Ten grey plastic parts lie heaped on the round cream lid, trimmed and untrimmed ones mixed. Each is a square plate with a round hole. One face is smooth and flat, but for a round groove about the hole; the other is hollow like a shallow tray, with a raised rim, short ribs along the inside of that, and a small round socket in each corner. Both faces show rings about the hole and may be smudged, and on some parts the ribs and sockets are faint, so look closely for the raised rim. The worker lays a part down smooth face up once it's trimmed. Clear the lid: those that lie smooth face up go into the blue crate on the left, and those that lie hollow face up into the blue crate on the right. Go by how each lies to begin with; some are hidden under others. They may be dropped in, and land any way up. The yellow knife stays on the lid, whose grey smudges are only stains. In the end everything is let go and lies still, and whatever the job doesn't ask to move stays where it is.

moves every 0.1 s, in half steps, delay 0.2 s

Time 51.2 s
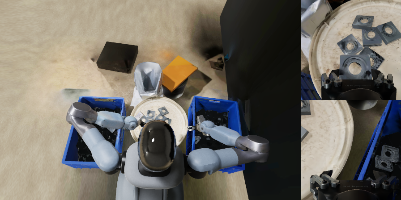C561 R597850378497595531597495525097e645721301 L488840389528586543573510432075e397720347

R422498509494502500500 L435512492498488496490
R422496511494504500500 L436512494498488496490
R422498509494506498500 L432512494498488496490
R420498509494502498500 L434512496498490496490e462502442
R424500507494504500500 L432512496498490498490e462504440
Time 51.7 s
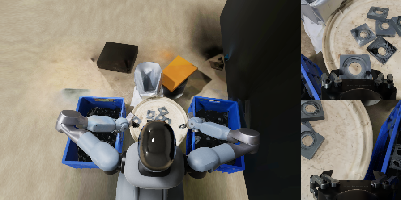C561 R579850380500597525598495520097e640727313 L471842388527586544580506440075e386721334

R424500509494504500500 L428512496498488498490
R426500508494504498500 L432512496500490498490
R426500508496504498500e456516561 L430512498500490498490
R424500509496504498500e452514561 L430514494498490498490
R432500508496502498500 L430512498498490498490
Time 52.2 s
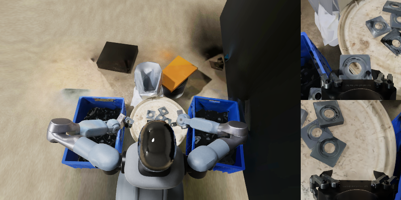C561 R561850381503598520599494516097e631734327 L455845387525585545584503446075e378720321

R430500510496502500500 L430510498500492498490e481498449
R429500512496504498500 L426510498500492498490e481498447
R426502508496504498500 L430512496498492498490
R426502508 L430512498500492498490
R428504508496502500500 L428510498500494500490
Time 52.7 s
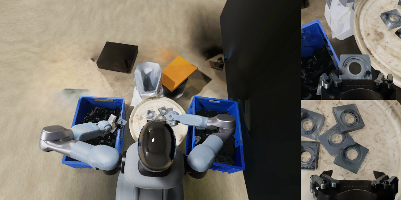C561 R543850383505599516599493513097e619738340 L439847385525586546588500452075e373718310

R428504506496504500500 L428514494498494500490
R430504508 L428512496
R428504506498502500500 L428510498500496500490
R434504506 L430510498
R458502507 L456506499500496500490
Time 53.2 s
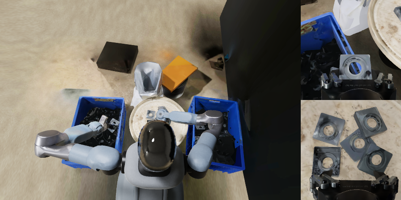C561 R526851385506599513599493511097e605744349 L423850384524585546590499456075e371716302

R468504504 L462506498
R466506502 L466506498
R462504500498500500500 L462506496
R472504502 L470504498e497504484
R476502501 L474504498
